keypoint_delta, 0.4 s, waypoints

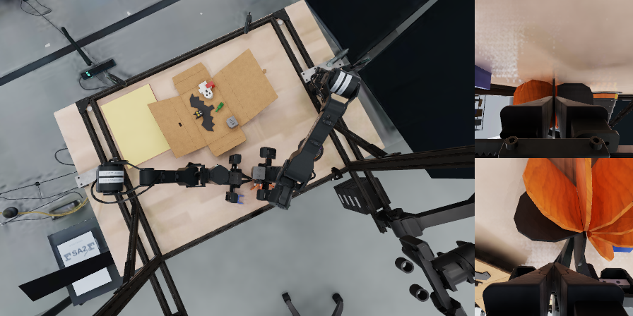R 62 789 12, -55 83 5, -8 1 -100, 0. L 43 839 -13, 88 47 -8, 9 1 100, 3. Camera 871, -1 100 9, 100 1 0

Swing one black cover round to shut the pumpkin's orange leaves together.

R501518500500500501500500501 L500500500499500496500500504
